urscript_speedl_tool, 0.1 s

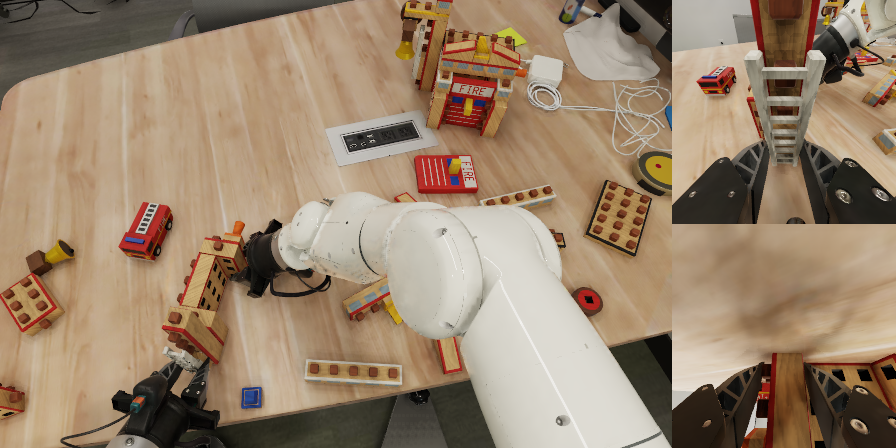R -190 722 343, -69 71 14, -18 1 -98, 43. L -223 678 147, 16 56 81, 98 0 -19, 31. Camera 744, 0 86 51, 100 0 0

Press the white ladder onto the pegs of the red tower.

speedl(in_tool([0.002, 0.011, 0.006, 0.00, 0.00, 0.00]), a=5) # right
rq_move(255) # right
speedl(in_tool([0.010, -0.006, 0.004, 0.02, 0.02, 0.01]), a=5) # left
rq_move(255) # left
